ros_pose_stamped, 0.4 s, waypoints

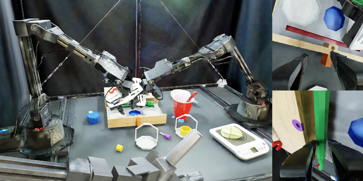R 185 100 61, 57 26 -78, -82 5 -57, 16. L 39 135 97, 51 -18 -84, 23 -92 33, 33. Camera -745 287 525, 90 -21 -39, -23 -97 1
right_pose: {position: {x: 0.1847, y: 0.0999, z: 0.0614}, orientation: {x: -0.677, y: 0.658, z: -0.121, w: 0.306}}
right_gripper: {position: 0.0158}
left_pose: {position: {x: 0.0387, y: 0.1348, z: 0.0967}, orientation: {x: 0.947, y: 0.157, z: 0.247, w: 0.134}}
left_gripper: {position: 0.0330}

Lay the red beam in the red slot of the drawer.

right_pose: {position: {x: 0.1912, y: 0.0978, z: 0.0621}, orientation: {x: -0.673, y: 0.662, z: -0.121, w: 0.307}}
right_gripper: {position: 0.0000}
left_pose: {position: {x: 0.1009, y: 0.1552, z: 0.1199}, orientation: {x: 0.931, y: 0.301, z: 0.163, w: 0.125}}
left_gripper: {position: 0.0335}
